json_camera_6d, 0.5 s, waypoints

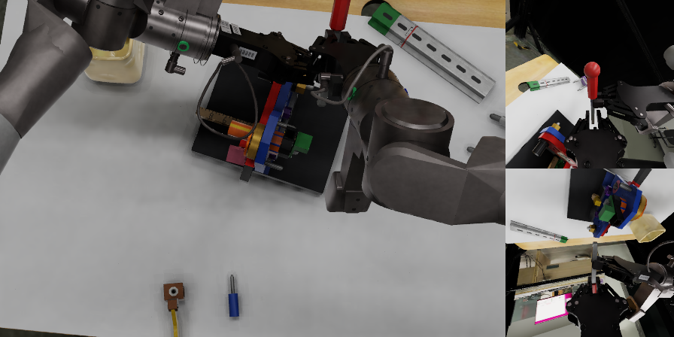R 96 -147 896, -13 -52 84, -98 -4 -18, 10. L 83 -114 925, 92 25 29, 12 53 -84, 17. Camera 1087, 0 -20 -98
{"right": {"position": [0.096, -0.147, 0.896], "rotation": [-0.126, 0.851, 0.511, -0.983, -0.039, -0.178], "gripper": 0.010}, "left": {"position": [0.083, -0.114, 0.925], "rotation": [0.367, -0.812, -0.454, 0.122, 0.526, -0.842], "gripper": 0.017}}

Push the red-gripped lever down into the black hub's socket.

{"right": {"position": [0.096, -0.147, 0.896], "rotation": [-0.126, 0.850, 0.512, -0.983, -0.039, -0.178], "gripper": 0.000}, "left": {"position": [0.055, -0.121, 0.917], "rotation": [0.367, -0.812, -0.454, 0.124, 0.527, -0.841], "gripper": 0.019}}
